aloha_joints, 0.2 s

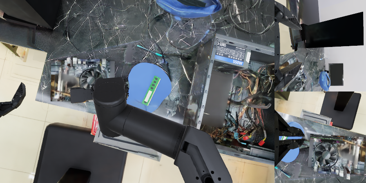R joints 70 -141 -59 -123 -39 56 47, 389 -138 93, -2 -3 -100, 95 30 -3, 9. L joints 47 14 6 -149 12 22 0, 371 232 156, 96 -12 -25, -13 -99 -3, 108. Camera 357 -173 950, 7 -5 -100, 23 -97 7
[0.816, 0.246, 0.111, -2.598, 0.211, 0.385, 0.000, 1.00, 1.216, -2.468, -1.029, -2.145, -0.678, 0.975, 0.815, 0.09]

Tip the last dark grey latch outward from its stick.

[0.816, 0.246, 0.111, -2.598, 0.211, 0.385, 0.000, 1.00, 1.237, -2.454, -1.056, -2.163, -0.708, 1.009, 0.774, 0.10]
